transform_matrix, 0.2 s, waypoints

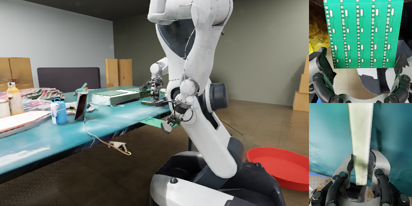R 247 -104 33, 5 18 -98, -1 -98 -18, 27. L -57 237 -5, 44 -7 -90, -13 -99 1, 112. Camera -419 1024 316, 49 -84 -21, -86 -50 0
right matrix: 0.999 -0.013 0.052 0.247 -0.022 -0.983 0.181 -0.104 0.049 -0.182 -0.982 0.033; gripper: 0.027
left matrix: 0.889 -0.128 0.439 -0.057 -0.109 -0.992 -0.069 0.237 0.444 0.013 -0.896 -0.005; gripper: 0.112

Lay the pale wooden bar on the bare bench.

right matrix: 0.998 -0.009 0.055 0.250 -0.018 -0.984 0.178 -0.104 0.052 -0.179 -0.982 0.024; gripper: 0.060
left matrix: 0.905 -0.128 0.407 -0.041 -0.111 -0.992 -0.063 0.241 0.411 0.012 -0.911 0.008; gripper: 0.088
